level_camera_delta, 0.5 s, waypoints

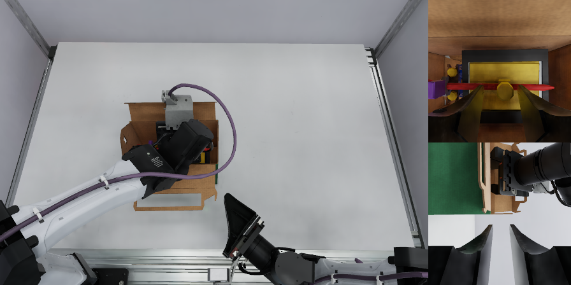R 34 675 160, -76 0 65, 1 -100 2, 24. L -80 719 317, -2 66 75, 100 1 2, 40. Camera 860, 0 91 42, 100 0 0

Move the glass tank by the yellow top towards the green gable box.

R500500500500500500500 L502501497497501501501
